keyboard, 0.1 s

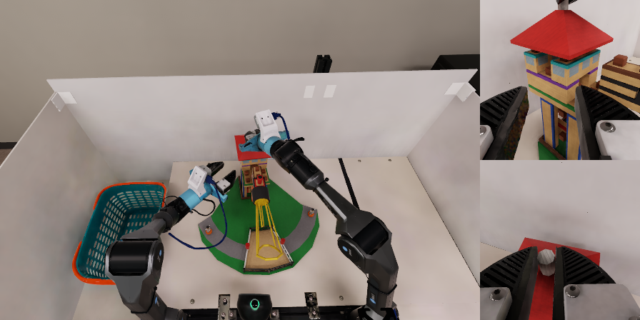R 39 611 605, -33 49 81, 93 0 37, 16. L -57 705 521, 67 8 74, 74 0 -67, 43. Camera 905, -1 78 63, 100 1 0

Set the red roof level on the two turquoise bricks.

R> a2 s1 q1 x16
